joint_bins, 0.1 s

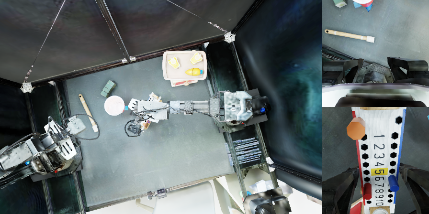R joints -15 20 -6 1 75 -61, 115 -35 127, -1 1 -100, 69 72 0, 52. L joints 19 -32 27 1 89 -5, 74 279 253, 4 -9 -100, -92 -39 0, 46. Camera 41 -83 1002, 9 -3 -100, -25 -97 0

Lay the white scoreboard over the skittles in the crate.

128 129 129 128 127 128 47 128 128 128 128 128 128 194
